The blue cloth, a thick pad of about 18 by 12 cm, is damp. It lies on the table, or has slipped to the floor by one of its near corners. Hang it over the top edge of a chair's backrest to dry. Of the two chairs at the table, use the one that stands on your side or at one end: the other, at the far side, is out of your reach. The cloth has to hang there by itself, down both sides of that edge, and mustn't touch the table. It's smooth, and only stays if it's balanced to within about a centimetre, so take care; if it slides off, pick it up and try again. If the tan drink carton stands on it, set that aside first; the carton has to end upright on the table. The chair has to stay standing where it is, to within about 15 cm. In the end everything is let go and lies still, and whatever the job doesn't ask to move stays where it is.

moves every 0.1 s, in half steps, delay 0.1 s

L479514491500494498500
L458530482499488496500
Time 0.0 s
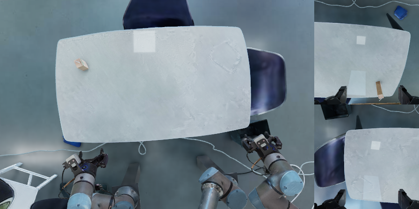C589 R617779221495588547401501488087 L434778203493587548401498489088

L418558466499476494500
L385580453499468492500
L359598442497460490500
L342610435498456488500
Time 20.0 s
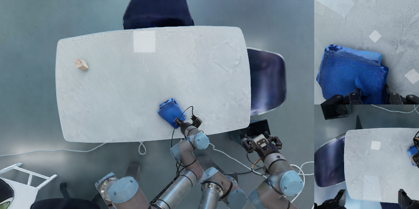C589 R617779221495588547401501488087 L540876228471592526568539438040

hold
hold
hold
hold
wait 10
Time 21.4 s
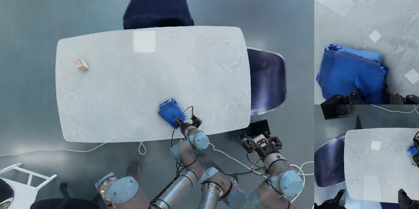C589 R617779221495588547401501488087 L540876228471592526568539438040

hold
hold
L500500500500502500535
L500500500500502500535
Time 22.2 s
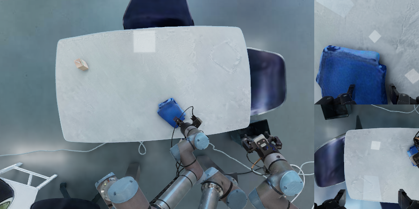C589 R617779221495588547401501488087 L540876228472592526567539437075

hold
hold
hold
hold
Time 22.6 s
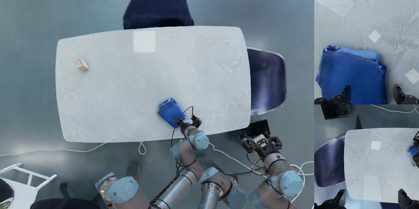C589 R617779221495588547401501488087 L540876228472592526567539437075

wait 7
L500472500
L500444500
L492408499
L486382498
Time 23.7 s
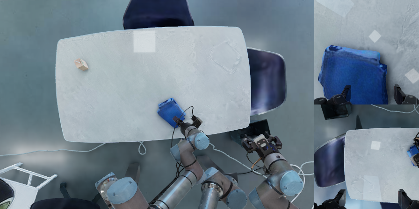C589 R617779221495588547401501488087 L540873228471592526568539437075

L455370492500508502500
L425366487499516506500
L382378479497524510500
L348392472496532512500
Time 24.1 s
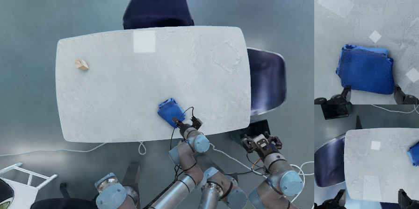C589 R617779221495588547401501488087 L536859227472592527566539435075

L325404469494536513500
L311412465494538513500
L303416464494540513500
L299418463494540513500
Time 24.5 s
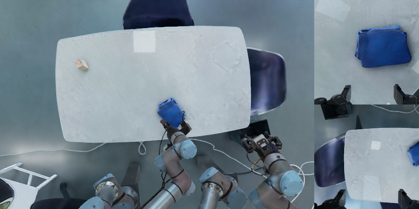C589 R617779221495588547401501488087 L517846224471591529554541426075

L299420463494540515500
L299420463496540516500
L299422462496540516500
L299422462496540516500
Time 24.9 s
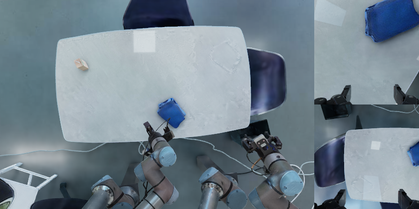C589 R617779221495588547401501488087 L493836220471590532538542417075

L299422462494540515500
L299422462494540515500
L297420461494540515500
L297420461494540515500
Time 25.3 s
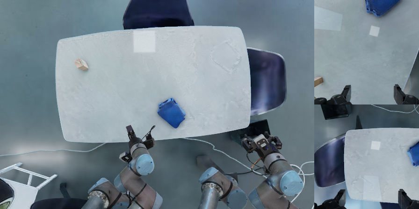C589 R617779221495588547401501488087 L469826216471589535521542412075

L299420462494540513500
L300420460494540513500
L311424463496538514500
L323428465496536514500
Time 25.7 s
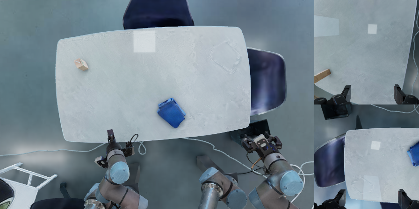C589 R617779221495588547401501488087 L445816212472588537504540408075

L355438471496530512500
L380448475497524510500
R480520501497506504500 L420464483499516506500
R459542502495512509500 L449478489500510502500
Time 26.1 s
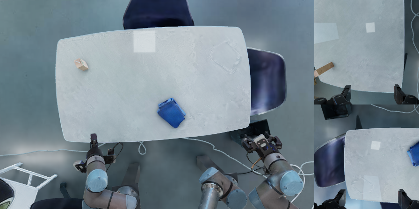C589 R617779221495588547401500488087 L426809208472588539490538408075

R425578503490522517500 L473488494
R396608506485530522500 L486494498
R372634506482536528500 L494496499
R355650508480542529500
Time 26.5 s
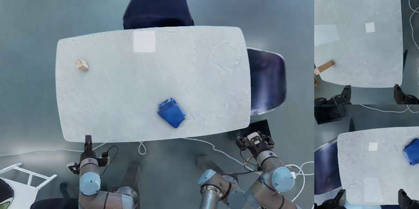C589 R610787222493589545400494496087 L421807207473587540487538408075

R348658507479544531500
R344662506477546533500
R342664506477546533500
R340664506477546533500
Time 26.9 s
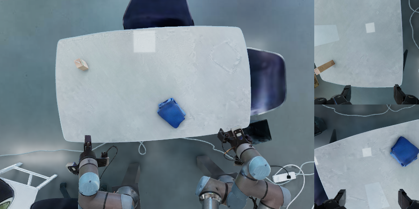C589 R592805223489592539403482514087 L421806207473588540486538409075

R340664504477546533500
R338664503477546533500
R338664503477546533500
R338664503477546533500
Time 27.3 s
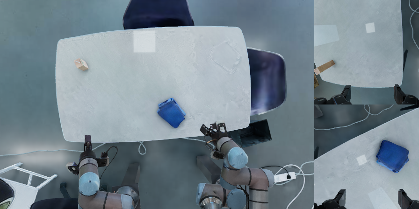C589 R573824224482593533411471535087 L421806207473588540487538409075

R346656502479542531500
R354648502480540529500
R377626501482534526500
R399604500485528522500
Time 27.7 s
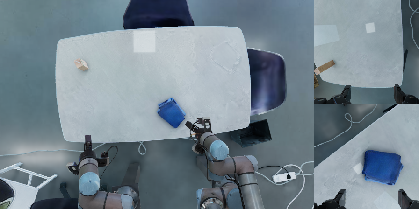C589 R555843225476593528423464553087 L421806207473588540487538409075

R432572498490520515500
R458546498495512509500
R476526499497506504500
R488514498
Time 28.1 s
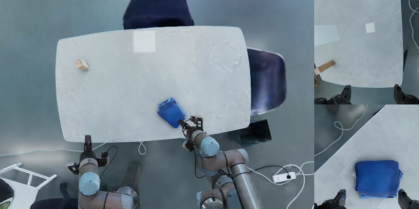C589 R545853225472592527431461561087 L421806207473588540487538409075

R494506499
R498504500
hold
hold
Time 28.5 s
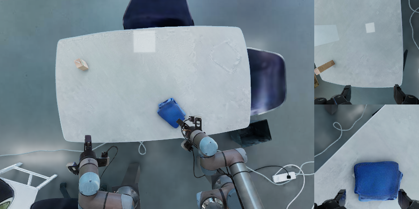C589 R544854225471592526432461562087 L421806207473588540486538409075

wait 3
R491522505500502500500
R484544510
R473574516500504502500
R467596522500506502500
R467600522
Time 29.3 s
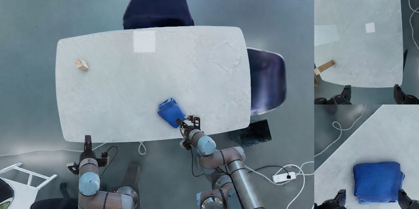C589 R542859226472592527432461563087 L421806207473588540486538409075

R471600520
R478592515
R484584512
R489570509
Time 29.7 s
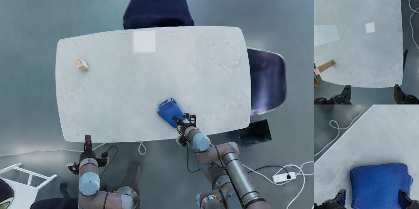C589 R539872229472592527434461564087 L421806207473588540486538409075

R493558505
R496538501
R498524500
R500512500500502500460
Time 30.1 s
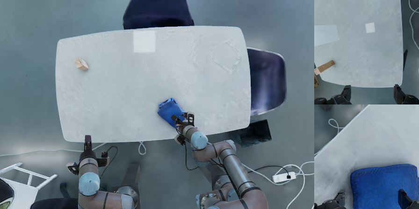C589 R538878229472592527434461564087 L421806207473588540486538409075

R500506500500502500460
R500504500500500500460
hold
R500502500500500500460
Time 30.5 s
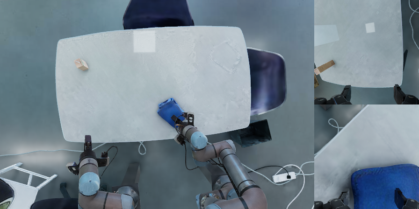C589 R538879229472592527434461564069 L421806207473588540486538409075

R500500500500500500460
R500500500500500500460
R500498500500500500460
R500498500500500500460
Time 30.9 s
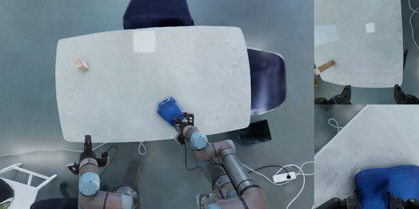C589 R538879229472592527434461564042 L421806207473588540486538409075

R500500500500500500460
R500500500500500500460
R500498500500500500460
hold
